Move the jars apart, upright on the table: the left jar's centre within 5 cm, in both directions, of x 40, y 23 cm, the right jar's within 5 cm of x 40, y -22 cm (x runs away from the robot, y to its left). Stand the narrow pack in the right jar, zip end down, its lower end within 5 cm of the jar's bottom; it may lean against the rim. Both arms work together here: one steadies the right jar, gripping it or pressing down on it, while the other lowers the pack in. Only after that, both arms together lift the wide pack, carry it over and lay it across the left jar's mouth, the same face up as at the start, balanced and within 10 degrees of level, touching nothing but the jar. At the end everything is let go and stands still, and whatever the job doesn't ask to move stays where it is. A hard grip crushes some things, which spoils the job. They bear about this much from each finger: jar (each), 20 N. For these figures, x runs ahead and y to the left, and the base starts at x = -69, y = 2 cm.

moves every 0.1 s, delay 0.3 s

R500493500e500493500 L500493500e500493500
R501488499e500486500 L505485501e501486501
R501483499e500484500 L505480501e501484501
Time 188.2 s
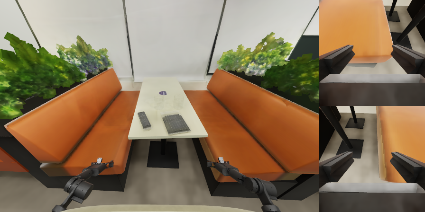C532 R608701372501568574600498500079e610642237 L402704371501569573600498500079e397642238 E500532

R500484498e500483499 L505481502e501484501
R500483498e500482499 L505481501e501482501
R500483499e500482500 L505481501e501482501
R500484499e500482500 L505481501e501482501
R500484498e500482499 L505481501e501482501
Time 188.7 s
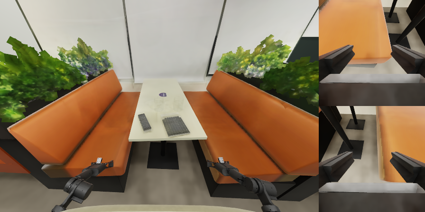C532 R607701372501567574600498501078e610643237 L402704372501569573600498500079e397644238 E500532

R501483498e500482499 L505481501e501482501
R501484499e500482500 L505481501e501482501
R500484499e500482500 L505481501e501482501
R500483499e500482500 L505481501e501482501
R501486498e500484499 L505483502e501484501
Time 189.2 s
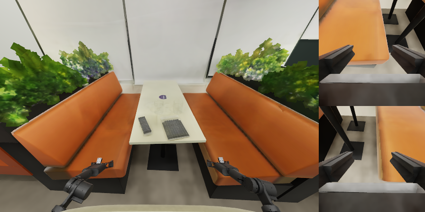C532 R607701372501567574600498501078e609644237 L402704372501569573600498500079e397644238 E500532

R501493498e500491499 L503490501e501491501
R500499499e500497500 L502496500e500497500
Re500500500 Le500500500
Re501500499 L502499501e501500501
R500501498e501500499 Le501500501
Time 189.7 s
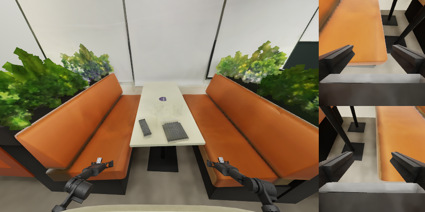C532 R607701372501567574600498501078e609643237 L402704372501569573600498500079e397644238 E500532

R501501498
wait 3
R500494500499500500500 L500494500
R500488499498500500500 L500488499498500500500
R500475498496500500500 L500473498495500500500
R500463498494501500500 L500461498494500501500
R500449497491501501500 L500447498492501501500
R500439496489501501500 L501437497490501501500
R493434498489501500500 L510432498490501500500
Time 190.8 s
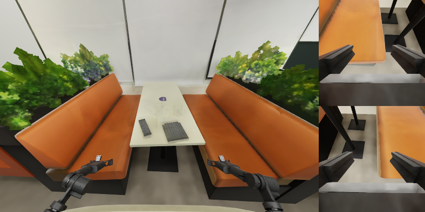C532 R607689370500574568600499500078e609642246 L403691371501574567600499500079e399642248 E500532

R486435498489501500500 L518434498489500500500
R472440499489500501500 L535442499490500500500e572474563
R460445499489500501500e484464567 L550450499491499499500e546469555
R449455499490500500500e475463558 L558463500492500500500
R443464500491500499500 L563472502494501500500
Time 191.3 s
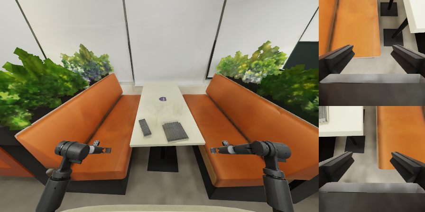C532 R601661368501585552600500499078e606634271 L410662369500585553600501499079e410636270 E500532

R439470500491499500500 L566479501494501500500e526474527
R440472500492499500500 L567481501494501500500e522473525
R449478499493500500500 L566483500495501501500
R457482500494500500500 L568482500495501500500
R472488500496500500500 L566483501495501500500e502459536
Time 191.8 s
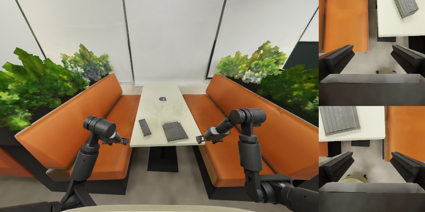C532 R572643368500593536600500499078e591617294 L443648369501591541600500499079e428620290 E500532

R482491500e494487507 L564483501495501501500e500450538
R493496499e503494505 L553485501495502501500
L544486501496502500500
L530491501
L518494501
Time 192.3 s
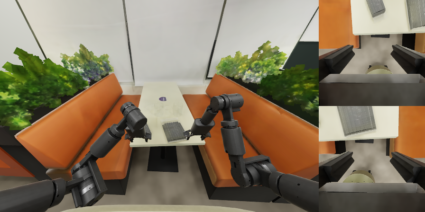C532 R558637368500595531600500499078e581607301 L477641368501595532600500498079e433602304 E500532

L508497500e498484507
L502498500e497491505
hold
hold
hold
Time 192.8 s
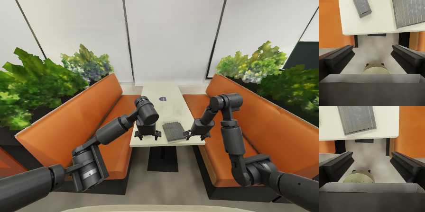C532 R558637368500595531600500499078e581607301 L486638368501595530600499498079e434590311 E500532

B505500501
B510499501
B515499501
B518499501
B519498501
B519498501
B519498501
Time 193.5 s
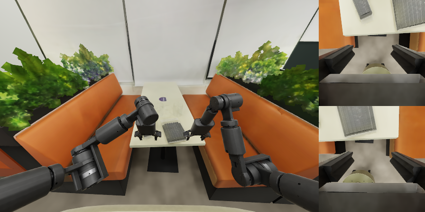C532 R558637368500595531600500499078e581607301 L486638368501595530600499498079e434590311 E500532

B519498501
B519497501
B519497501
B519497501
B519498501
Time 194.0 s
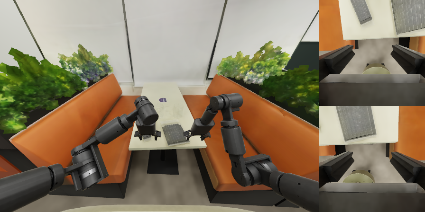C532 R558637368500595531600500499078e581607301 L486638368501595530600499498079e434590311 E500532

B519498501
B519498501
B519497501
B519497501
B519497501
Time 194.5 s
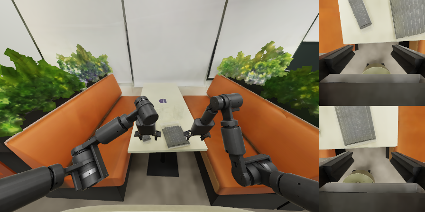C532 R558637368500595531600500499078e581607301 L486638368501595530600499498079e434590311 E500532

B519498501
B519498502
B519498502
B519498502
B519497501
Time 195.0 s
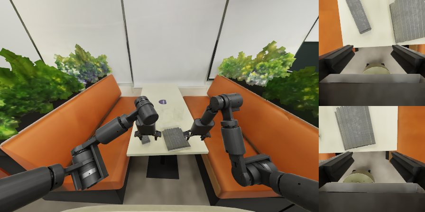C532 R558637368500595531600500499078e581607301 L486638368501595530600499498079e434590311 E500532

B519497501
B519497501
B519498501
B519498501
B519498501
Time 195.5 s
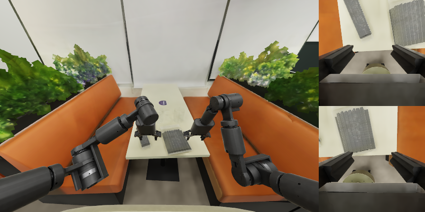C532 R558637368500595531600500499078e581607301 L486638368501595530600499498079e434590311 E500532

B519497501
B519497501
B519497501
B519498502
B519498502
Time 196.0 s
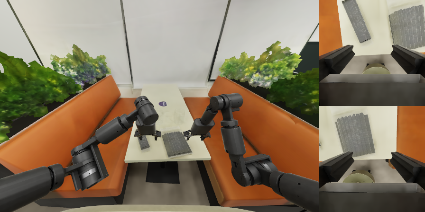C532 R558637368500595531600500499078e581607301 L486638368501595530600499498079e434590311 E500532

B519498502
B519497501
B519497501
B519497501
B519498501
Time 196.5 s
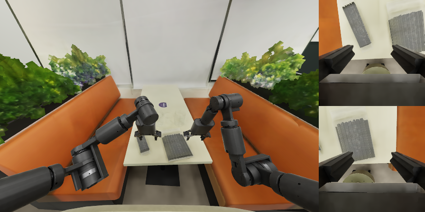C532 R558637368500595531600500499078e581607301 L486638368501595530600499498079e434590311 E500532

B519498501
B519498501
B520498501
B520497502
B520497502
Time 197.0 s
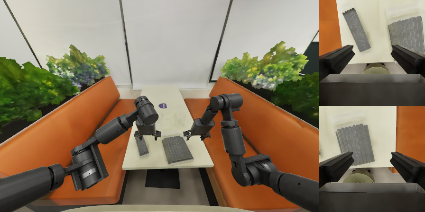C532 R558637368500595531600500499078e581607301 L486638368501595530600499498079e434590311 E500532

B519497501
B519498501
B519498501
B519498501
B519498501
